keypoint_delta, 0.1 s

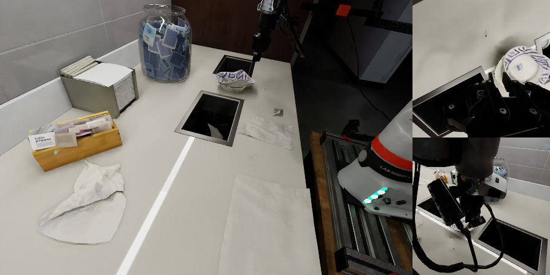R 247 288 864, -10 98 -16, -65 -18 -74, 25. Camera 402, 7 66 75, 100 -10 0

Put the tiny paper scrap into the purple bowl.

R536516437525496527519511543
